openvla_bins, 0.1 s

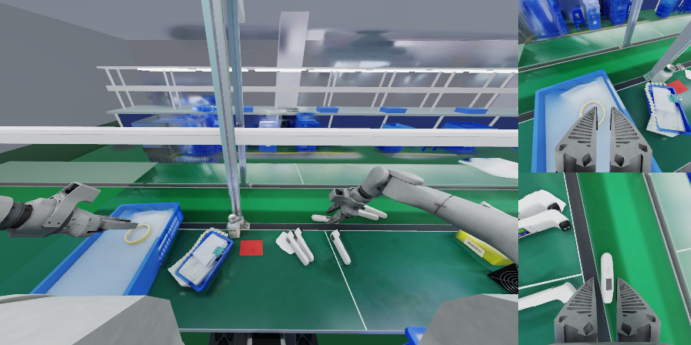R 363 229 746, -20 62 76, 22 -72 66, 49. L -477 189 533, 19 40 90, 94 20 -29, 32. Base. Camera 642, 0 -84 -54

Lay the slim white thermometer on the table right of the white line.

127 130 132 128 129 128 97 128 128 128 128 128 128 73 128 128 128
